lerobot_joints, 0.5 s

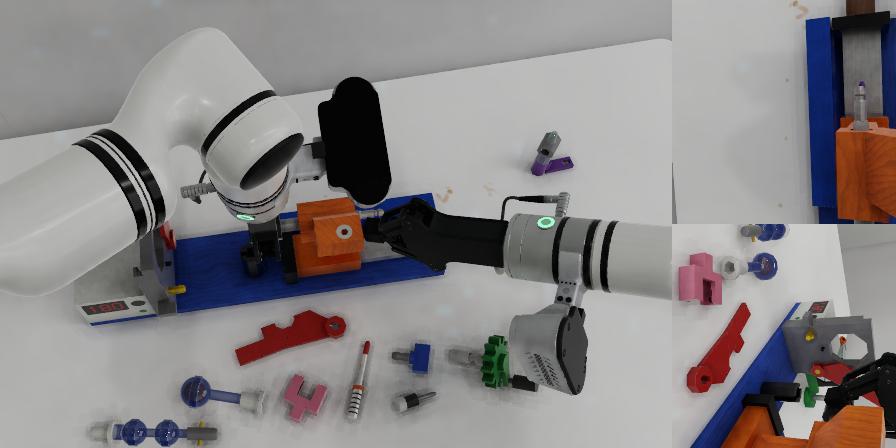R joints 19 108 74 66 102 -44 4, 422 -28 147, 44 79 -42, 21 37 91, 0. L joints -77 -100 -38 -54 115 -67 33, 458 74 111, 26 0 -96, -96 0 -26, 26. Camera 110 55 785, 45 -7 -89, -15 -99 0
{"right_j1.pos": 19.2, "right_j2.pos": 108.3, "right_j3.pos": 74.0, "right_j4.pos": 65.9, "right_j5.pos": 102.5, "right_j6.pos": -44.0, "right_j7.pos": 4.4, "right_grip.pos": 0, "left_j1.pos": -77.1, "left_j2.pos": -100.1, "left_j3.pos": -38.1, "left_j4.pos": -53.6, "left_j5.pos": 114.5, "left_j6.pos": -66.6, "left_j7.pos": 32.8, "left_grip.pos": 42}

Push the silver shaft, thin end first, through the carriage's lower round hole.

{"right_j1.pos": 19.5, "right_j2.pos": 107.7, "right_j3.pos": 73.0, "right_j4.pos": 65.9, "right_j5.pos": 103.5, "right_j6.pos": -43.3, "right_j7.pos": 4.3, "right_grip.pos": 0, "left_j1.pos": -79.2, "left_j2.pos": -102.4, "left_j3.pos": -38.5, "left_j4.pos": -50.7, "left_j5.pos": 114.4, "left_j6.pos": -66.6, "left_j7.pos": 32.6, "left_grip.pos": 0}
